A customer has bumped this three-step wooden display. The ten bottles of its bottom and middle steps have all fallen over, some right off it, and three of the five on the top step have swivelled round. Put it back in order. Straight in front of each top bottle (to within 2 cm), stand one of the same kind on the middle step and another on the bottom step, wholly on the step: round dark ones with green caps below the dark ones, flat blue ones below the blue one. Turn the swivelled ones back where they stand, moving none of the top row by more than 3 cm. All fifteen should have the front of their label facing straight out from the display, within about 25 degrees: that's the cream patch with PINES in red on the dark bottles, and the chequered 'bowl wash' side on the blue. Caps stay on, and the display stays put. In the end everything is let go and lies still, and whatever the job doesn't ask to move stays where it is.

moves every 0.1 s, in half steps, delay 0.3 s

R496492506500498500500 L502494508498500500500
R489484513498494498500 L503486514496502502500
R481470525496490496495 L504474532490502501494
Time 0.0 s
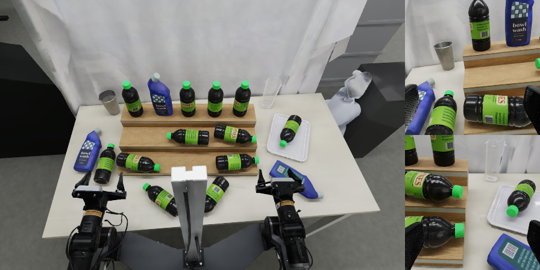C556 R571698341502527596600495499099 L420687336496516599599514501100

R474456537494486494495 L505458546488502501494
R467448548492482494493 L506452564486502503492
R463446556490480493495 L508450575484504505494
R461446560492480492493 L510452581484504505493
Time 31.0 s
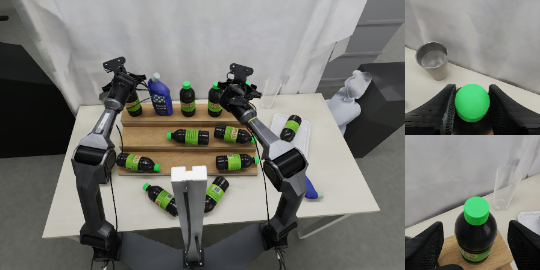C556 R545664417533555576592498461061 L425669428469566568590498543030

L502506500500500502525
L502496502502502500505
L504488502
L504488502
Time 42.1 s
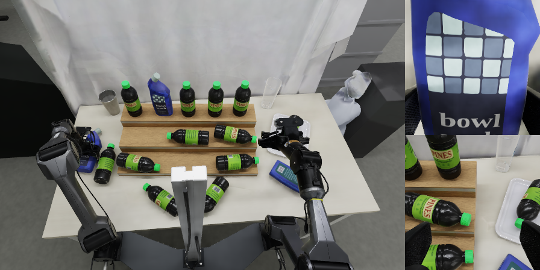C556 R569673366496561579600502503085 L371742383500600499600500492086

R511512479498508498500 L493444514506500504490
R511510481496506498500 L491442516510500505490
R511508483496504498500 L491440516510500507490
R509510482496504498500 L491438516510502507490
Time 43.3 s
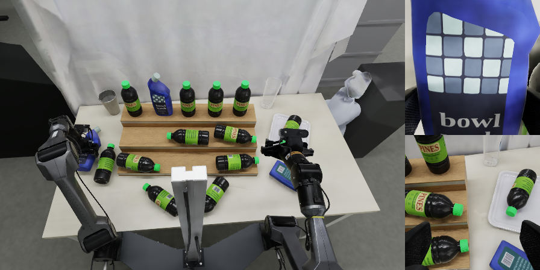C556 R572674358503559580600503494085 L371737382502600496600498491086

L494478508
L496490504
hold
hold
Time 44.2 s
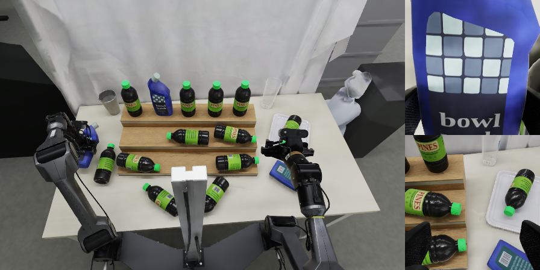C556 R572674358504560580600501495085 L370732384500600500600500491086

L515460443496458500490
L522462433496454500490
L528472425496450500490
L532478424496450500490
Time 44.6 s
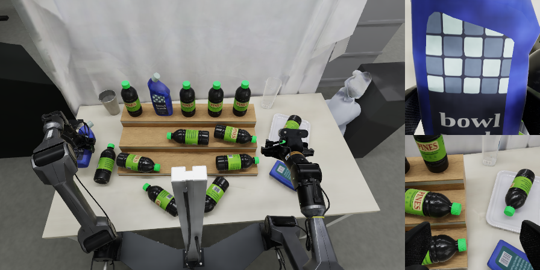C556 R572674358504560580600501495085 L371726381499600501600501505086

L538488424498450500490
L540494426498450502490
L540500430500450502490
L542504432502450504490
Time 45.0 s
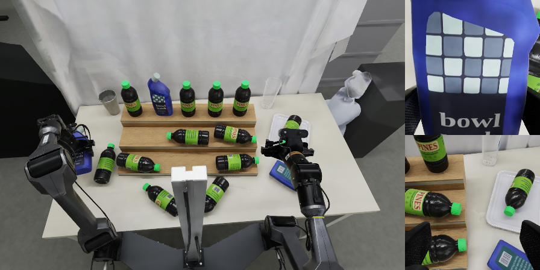C556 R572674358504560580600501495085 L377718366500600497594501535086

L544508432504452504490
L544510432504452504490
L546514434502452502490
L548516434502452502490
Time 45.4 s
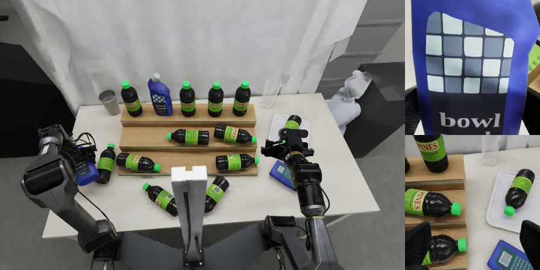C556 R572674358504560580600501495085 L383716355499600497582502557086

L550520435502452502490
L550522435502452502490
L549530441502452502490
L549538445504450502490
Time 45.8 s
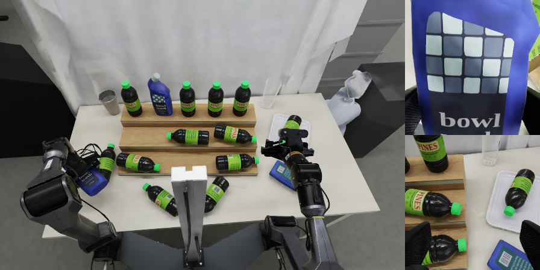C556 R572674358504560580600501495085 L392717342498600499560502580086

L550552457504452500490
L552562467502454498490
L547572487500462496490
L542574500500468496490
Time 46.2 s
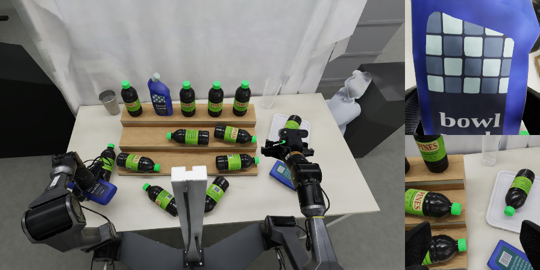C556 R572674358504560580600501495085 L400721331498600500535501594086

L530560506500478496490
L524556505496484496490
L522554501494488496490
L520554499492490496490
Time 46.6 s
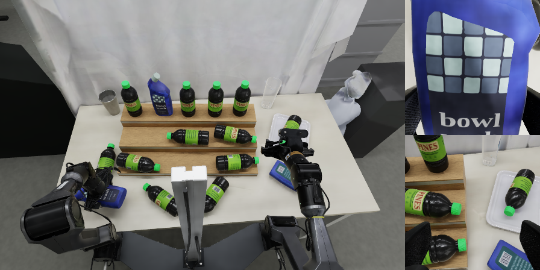C556 R572674358504560580600501495085 L407730330498600501517499599086

L516544495492494498490
L513540491494496498490
L511536487494498498490
L509538482492500498490
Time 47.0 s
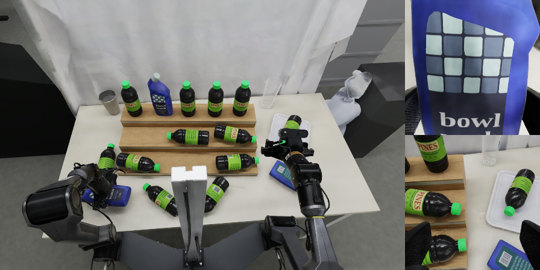C556 R572674358504560580600501495085 L409735332499600501512499599086

L509536482492500498490
L509532482492502498490
L507532486494502500490
L507532488496502500490
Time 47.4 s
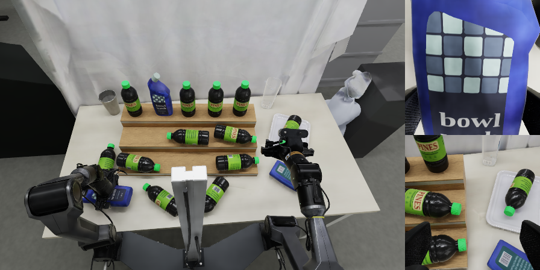C556 R572674358504560580600501495085 L409738333500600501511499599086

L507528488
L507522486
L507520482494502498490
L507518480492502498490
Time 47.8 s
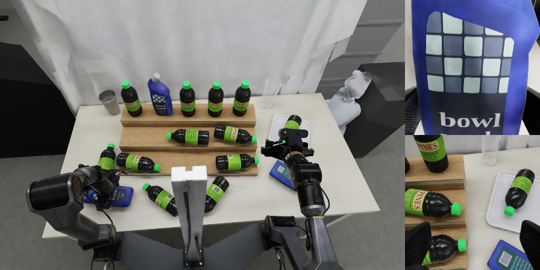C556 R572674358504560580600501495085 L409740334499600502511498599086

L507518480492500498490
L507518480492500498490
L505514484494500500490
L505508490
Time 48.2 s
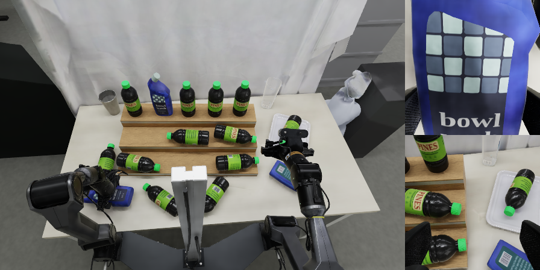C556 R572674358504560580600501495085 L409741334499600502511498599086

L502504498
L502504496
L500504496
L500504496
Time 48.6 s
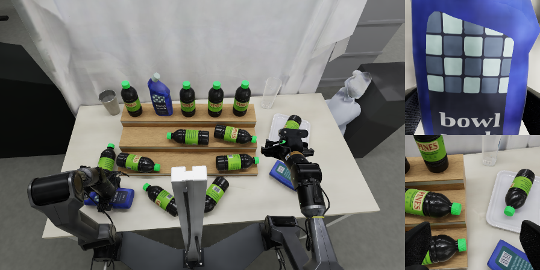C556 R572674358504560580600501495085 L410742332500600500510500599086

L500504496
L500502496
L500502496
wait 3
R500502502498502506500 L500502498498500500514
R498506506493506512500 L500502498498500500514
R495510510489510519500 L500502496498500500511
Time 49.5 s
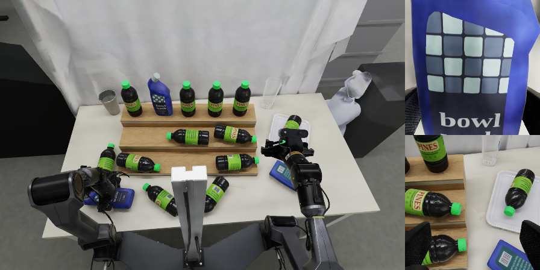C556 R572674358504560580600501495085 L410742332500600500511500599086

R493514516486516527500
R491520524482520533500
R488524527480524537500
R486524527478526539500 L500482496498500498500
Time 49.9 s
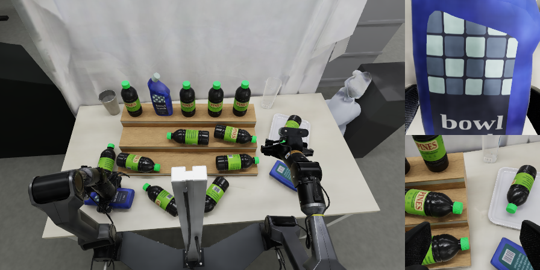C556 R572675359503562578599506492085 L410743332500600499511501599098

R482524527478526539500 L502468492496500498500
R480524529478526539500 L502442494
R478526529478526539500 L500424500
R476526529476526539500 L507426512502498498500
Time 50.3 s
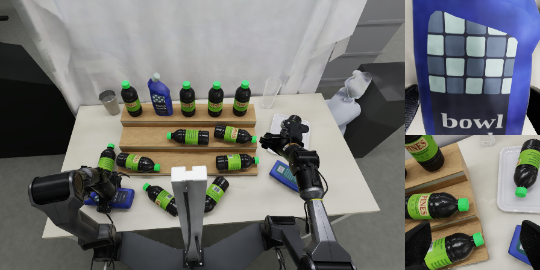C556 R571679364500572570594524475085 L410742331500600498511502599098

R477526527476528537500 L517438521504496496500
R477524527476528537500 L529448528504496494500
R477524527476528537500 L540452534504496492500
R475526527476530535500 L552454541505496488500
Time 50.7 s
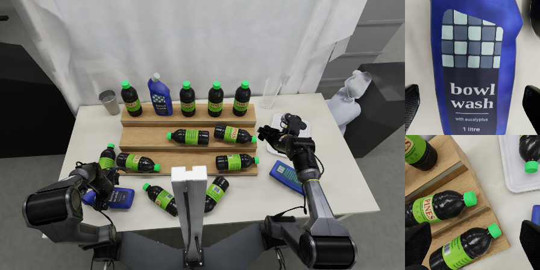C556 R569684369495580560582537457085 L411731332501600499511501599098

R475526527476530535500 L560452547505496488500
R475524527476532535500 L565452550505498488500
R473524527476530535500 L567454550505498488500
R473524527476530535500 L569460548503498486495
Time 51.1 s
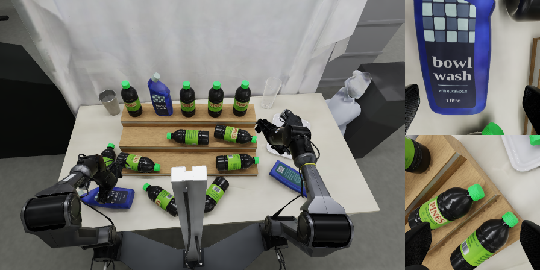C556 R566688373490585551566544439085 L418725338504600501511499599098

R473524527476530533500 L569464548503498486495
R475524527476532533500 L569466548503498488500
R475524527474532533500 L569468550503498488500
R475524527474532533500 L571470550501498488500
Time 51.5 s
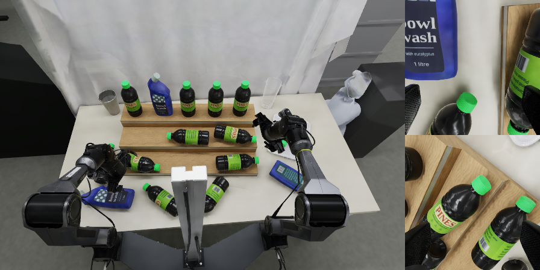C556 R562692378482589542546546424085 L428719347510599504511495599094

R475524527474532533500 L571470550501498488500
R477524525474534533500 L571472550501498488500
R477524525474534533500 L571472548501500488500
R477524525474534533500 L573472548503500488495
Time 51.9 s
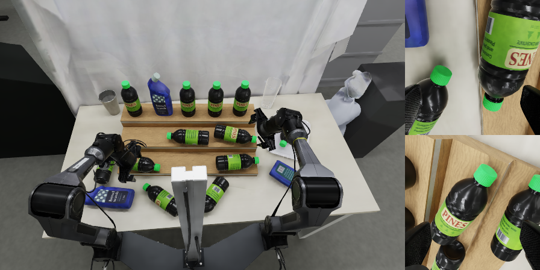C556 R558696382475590534525541412085 L439714355514599507510492599094

R477524527474534533500 L573472548503500488495
R479524525472534533500 L573472548503498488500
R481526525472534533500 L571474548501498488500
R481528521472532533500 L573474548501498488500
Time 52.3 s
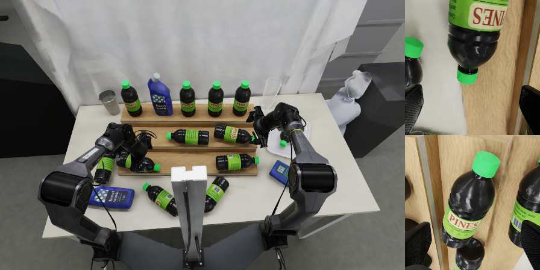C556 R554700387466590528503531405085 L450711364519598509510489599090

R481528519472532533500 L574474546503498488500
R487518511481522523500 L574476546503498488500
R494508506487514515500 L574476546503500488500
R498500502494506508500 L575478548503500488500
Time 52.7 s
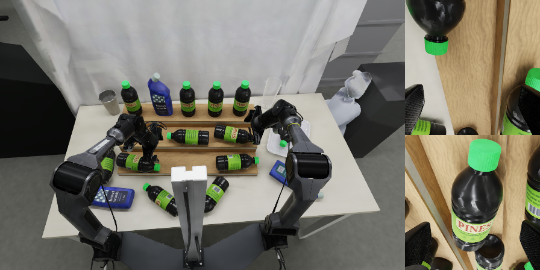C556 R551705391457587523482517403085 L461708372524596511509486599090

R500500500496504506500 L578480546503500488500
R500500500498502506500 L574484542501500490500
R500500498496502504500 L564486538501500490500
R498500498 L555488529501500490500
